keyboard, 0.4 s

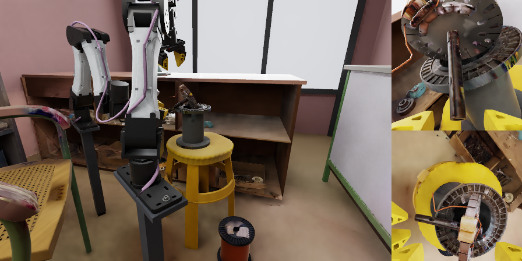R -93 15 827, 4 92 38, 83 -25 51, 49. L -128 176 771, 83 7 55, 49 38 -78, 35. Camera 346, 0 33 94, 100 0 0

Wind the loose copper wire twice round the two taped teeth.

L> a9 r1 s7 k1 j1
